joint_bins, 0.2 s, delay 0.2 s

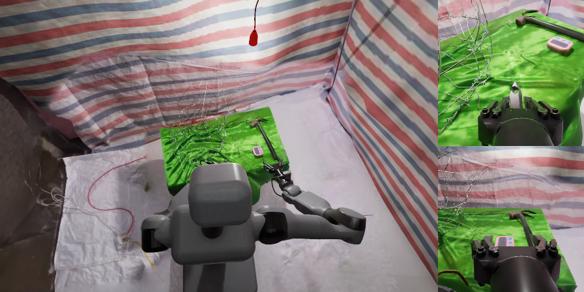R joints -78 16 -4 102 61 24 13, 466 -360 127, 91 20 -36, 22 -98 0, 77. L joints 49 -76 18 -92 -30 41 -16, 485 -81 19, 59 -41 -70, -57 -82 0, 29. Camera -135 -31 1480, 46 -2 -89, -8 -100 -2

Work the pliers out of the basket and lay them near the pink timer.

128 128 128 128 128 128 128 223 116 117 136 144 121 122 121 0
